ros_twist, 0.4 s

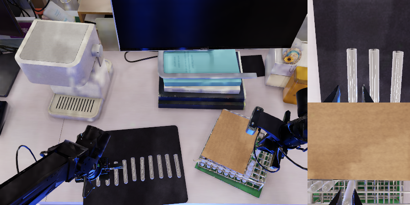R 349 -256 120, 17 41 -90, 91 -42 -2, 10. L 298 203 40, 24 4 -97, 12 -99 -2, 22. Camera 3 -1 866, 54 4 -84, 2 -100 -4

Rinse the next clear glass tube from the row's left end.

right_twist: {linear: {x: -0.001, y: -0.001, z: -0.049}, angular: {x: 0.00, y: 0.00, z: 0.00}}
right_gripper: {position: 0.004}
left_twist: {linear: {x: 0.012, y: 0.002, z: -0.049}, angular: {x: -0.02, y: 0.02, z: 0.03}}
left_gripper: {position: 0.021}
